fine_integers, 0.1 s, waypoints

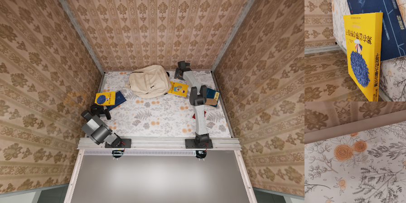R 592 -228 49, 61 -16 -78, -27 -96 -1, 74. L 281 519 83, 91 6 -42, -42 -3 -91, 55. Camera -171 4 956, 50 4 -87, 1 -100 -4
59203,-22795,4938,28607,-3935,10124,7400,28103,51879,8268,-15634,14570,-9320,5535

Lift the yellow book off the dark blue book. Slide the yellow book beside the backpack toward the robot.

59018,-22758,4761,28661,-4033,10082,7400,28133,51926,8519,-15634,14570,-9320,5626
